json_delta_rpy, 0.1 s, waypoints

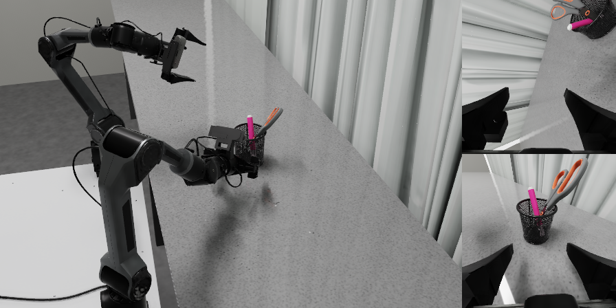R 326 6 63, 57 70 -43, 79 -61 4, 99. L 269 261 246, 90 12 -43, -40 -18 -90, 99. Camera 26 -1061 808, 21 81 -55, 97 -26 0

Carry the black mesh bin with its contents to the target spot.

{"right": {"position": {"x": 10.5, "y": 13.0, "z": -2.7}, "rotation": {"roll": 7.8, "pitch": -1.5, "yaw": -1.1}, "grip": 1.00}, "left": {"position": {"x": -0.5, "y": -0.6, "z": 0.2}, "rotation": {"roll": 0.1, "pitch": 0.2, "yaw": 0.1}}}
